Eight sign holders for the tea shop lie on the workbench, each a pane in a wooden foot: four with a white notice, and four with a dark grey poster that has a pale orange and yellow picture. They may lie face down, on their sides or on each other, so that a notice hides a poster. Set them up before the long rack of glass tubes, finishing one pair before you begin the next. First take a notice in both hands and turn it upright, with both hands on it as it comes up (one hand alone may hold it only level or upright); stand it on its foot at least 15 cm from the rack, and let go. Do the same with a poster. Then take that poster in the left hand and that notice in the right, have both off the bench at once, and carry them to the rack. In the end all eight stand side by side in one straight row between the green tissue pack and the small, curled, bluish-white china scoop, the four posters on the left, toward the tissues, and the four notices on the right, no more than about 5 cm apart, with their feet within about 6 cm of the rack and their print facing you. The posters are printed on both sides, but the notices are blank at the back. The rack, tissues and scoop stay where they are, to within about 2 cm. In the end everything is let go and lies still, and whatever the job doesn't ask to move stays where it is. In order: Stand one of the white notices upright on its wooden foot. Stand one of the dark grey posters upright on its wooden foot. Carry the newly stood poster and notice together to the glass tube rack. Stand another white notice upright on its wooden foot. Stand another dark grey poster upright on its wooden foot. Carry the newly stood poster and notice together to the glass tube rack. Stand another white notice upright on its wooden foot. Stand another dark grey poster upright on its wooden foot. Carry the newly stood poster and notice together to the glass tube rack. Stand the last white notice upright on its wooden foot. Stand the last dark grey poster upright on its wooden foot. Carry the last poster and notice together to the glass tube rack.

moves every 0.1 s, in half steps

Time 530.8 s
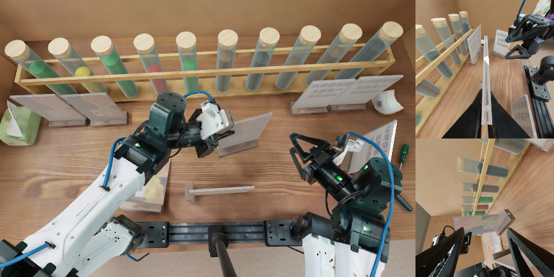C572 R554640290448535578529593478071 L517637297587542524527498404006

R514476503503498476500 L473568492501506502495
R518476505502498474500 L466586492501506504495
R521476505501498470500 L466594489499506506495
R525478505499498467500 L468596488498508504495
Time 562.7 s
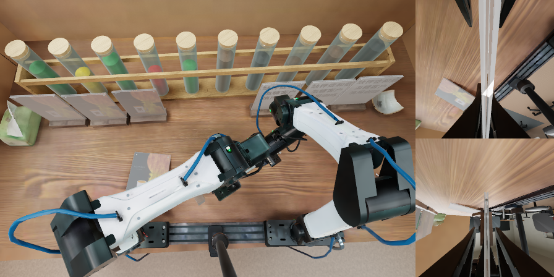C572 R526669281433562459552500415027 L507662268496600499554501416006

R496498498501498502468
R499500498500498500479
R497500499500500500494
R497500499500500500494
R500500500500500500494
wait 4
R503494505502500496494 L502500503502500496495
R507488510506500491494 L507498507507498493495
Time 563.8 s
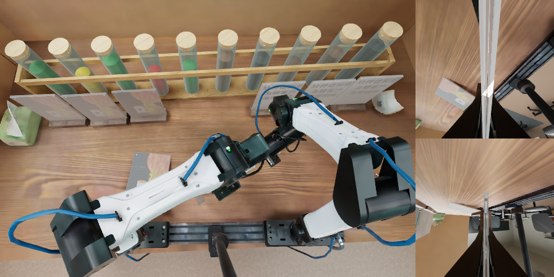C572 R526669281433562459553501415006 L507661268496600499554501416006

R516474523516498481495 L513494515515496483495
R525462536524494471494 L519492524524494474495
R529452546531492464494 L523490530531490467495
R530450547534492462495 L525490534532490466495
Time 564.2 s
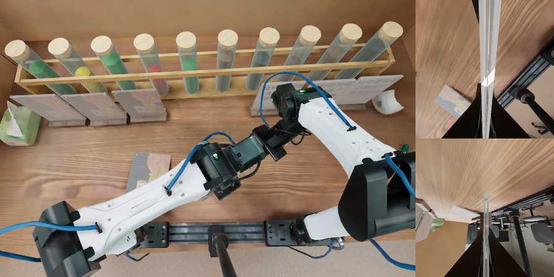C572 R530663286444576466556503417006 L510660272511599511556503418006

R529450546534494462495 L525490534532490466495
R528450544534494462495 L527490532533490467495
R527450542533492460495 L527490532534490465495
R527448542533492460495 L528492534534488465495
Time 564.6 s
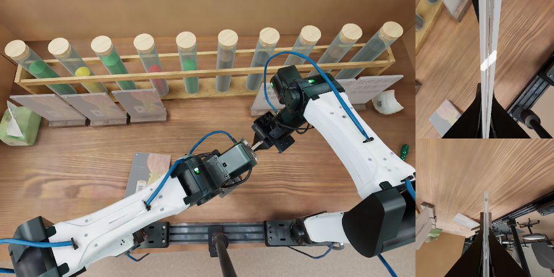C572 R534655292463590479560506420006 L515659277530591529561505421006

R524450542534494462495 L528490534533488467495
R523450540534494462495 L530490533533490467495
R522450539536494461495 L531490535535490466495
R522450539536496461495 L531490535535490466495
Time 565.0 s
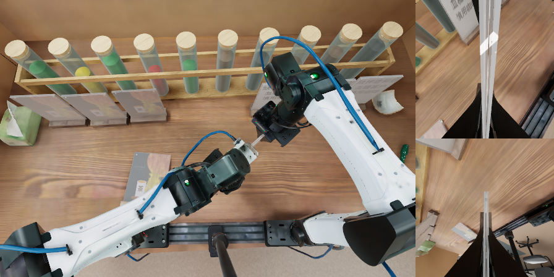C572 R538648297484598495566507425006 L521658283546576547566506425006

R520450537536496461495 L529490536535490466495
R519450535536496461495 L529490536535490466495
R518452534534496462495 L529490536533490467495
R518454534534496462495 L532490536535490469495
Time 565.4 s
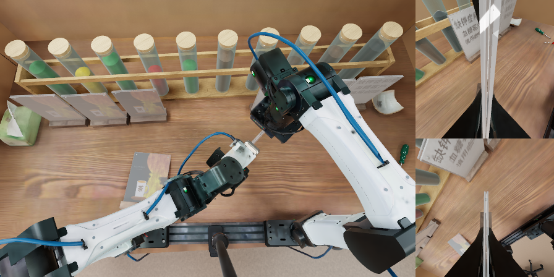C572 R540641301505599513571506429006 L527657288557555561571504429006

R520458532534496462495 L533492538533490470495
R518462529534496462495 L530494537533488470495
R516464528534496465495 L529494536532490473495
R514468527531496467495 L524494535530488477495
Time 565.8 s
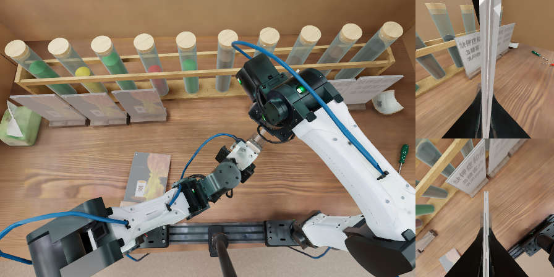C572 R543636304523593530574503433006 L534656294563531571574502433006

R510476522523498477495 L516496528523490484495
R508480519520500479495 L510498522518492488495
R507484517518500483495 L508500519516492491495
R506488515516500484495 L507502517516492491495
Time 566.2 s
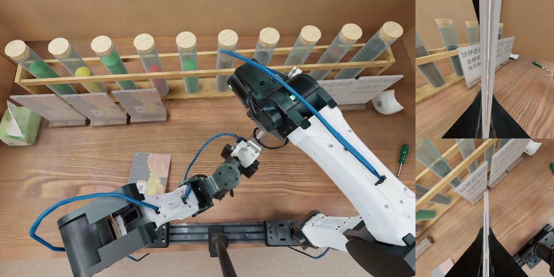C572 R543633306531587539577501436006 L537654298564517575576500435006

R506490515514500485495 L507502517514494493495
R507490514514502488495 L507504514514494495495
R509490513514502488495 L510502515514494495495
R512488514515502487495 L511500516514494495495
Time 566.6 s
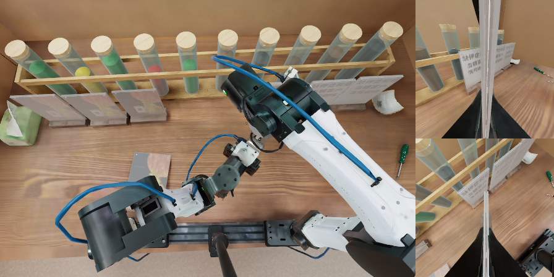C572 R543632307535583544578500437006 L538654300563510577578499437006

R512490514512504489495 L509500513512496497495
R511490512510504493495 L504500509509496499495
R508492512508504494495 L502500506507496503495
R507494510507504495495 L502502506505498504540
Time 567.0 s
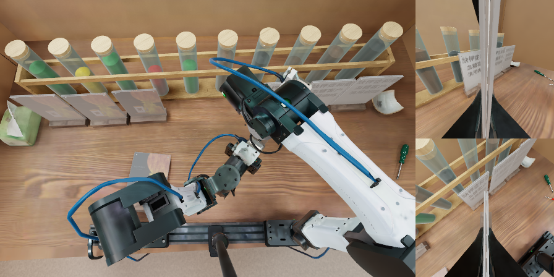C572 R543632307537581545578499438006 L539654300563506578578498437013

R508494509507504495495 L502500506505498504540
R510492510508504494495 L499506506505498504532
R511492509507502493495 L494518502500496507508
R511490509507502493495 L494524502497496507500
